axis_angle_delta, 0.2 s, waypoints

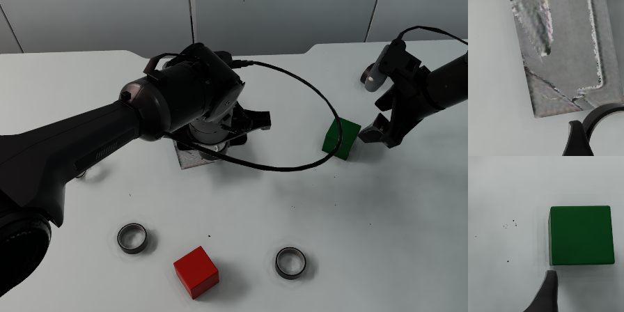R 462 -266 92, 31 40 -86, 82 -58 3, 73. L 412 11 128, 34 -1 -94, 3 -100 2, 46. Camera 8 7 667, 57 -4 -82, -7 -100 0

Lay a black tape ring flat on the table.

right position: -0.5 0.5 0.0; rotation: 0.21 0.42 0.88 2.2; gripper: 7.4
left position: -3.0 -4.8 -3.8; rotation: 0.93 0.19 0.31 0.8; gripper: 3.5
